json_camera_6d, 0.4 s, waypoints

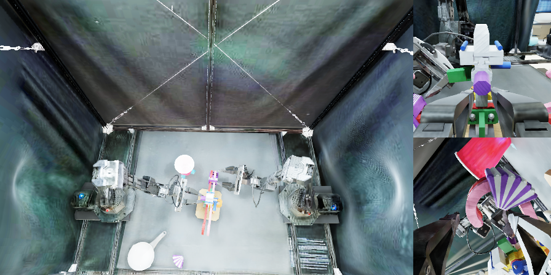R 64 196 1158, -98 -16 11, -12 93 34, 60. L -25 287 1091, 99 17 -4, -17 89 -43, 19. Camera 1240, 1 -44 -90
{"right": {"position": [0.064, 0.196, 1.158], "rotation": [0.161, -0.323, 0.932, -0.115, 0.932, 0.343], "gripper": 0.060}, "left": {"position": [-0.025, 0.287, 1.091], "rotation": [0.039, -0.432, -0.901, -0.166, 0.886, -0.432], "gripper": 0.019}}

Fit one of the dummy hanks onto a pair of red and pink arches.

{"right": {"position": [0.070, 0.191, 1.156], "rotation": [0.170, -0.328, 0.929, -0.130, 0.927, 0.352], "gripper": 0.061}, "left": {"position": [-0.025, 0.287, 1.091], "rotation": [0.039, -0.432, -0.901, -0.165, 0.886, -0.433], "gripper": 0.008}}
